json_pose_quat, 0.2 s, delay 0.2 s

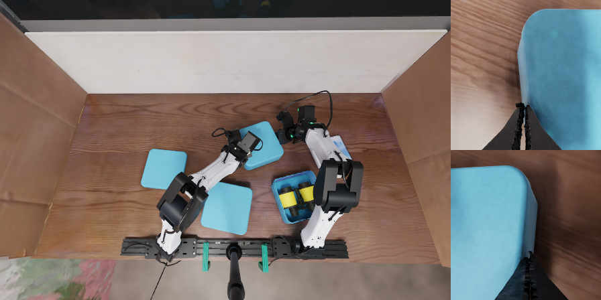R 481 -206 64, 36 39 -85, 46 -87 -20, 0. L 407 -20 63, 51 -3 -86, 23 -96 17, 0. Camera 65 28 898, 38 1 -93, 0 -100 -1
{"right": {"position": [0.481, -0.206, 0.064], "rotation": [0.157, -0.939, -0.205, -0.226], "gripper": 0.000}, "left": {"position": [0.407, -0.020, 0.063], "rotation": [0.051, 0.954, 0.137, 0.262], "gripper": 0.000}}

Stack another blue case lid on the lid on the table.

{"right": {"position": [0.466, -0.174, 0.118], "rotation": [0.189, -0.922, -0.229, -0.250]}, "left": {"position": [0.406, -0.036, 0.109], "rotation": [0.097, 0.948, 0.131, 0.274]}}
